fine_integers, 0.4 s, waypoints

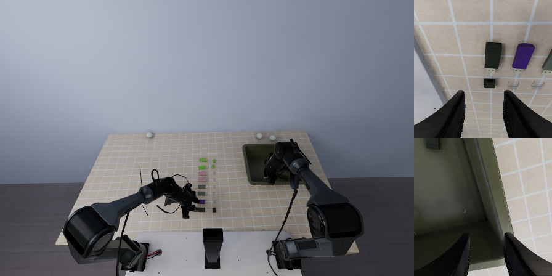R 287 -262 141, 6 5 -100, -97 25 -4, 33. L 170 62 82, -7 -47 -88, 100 -2 -7, 32. Camera -70 9 866, 62 0 -78, -1 -100 -1
28661,-26198,14085,-18787,24227,31,3311,17032,6215,8175,19746,19696,-5635,3241

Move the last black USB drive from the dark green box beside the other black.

33509,-36934,12889,-18125,25885,-1686,3400,17254,5107,10440,20081,20256,-4807,3364
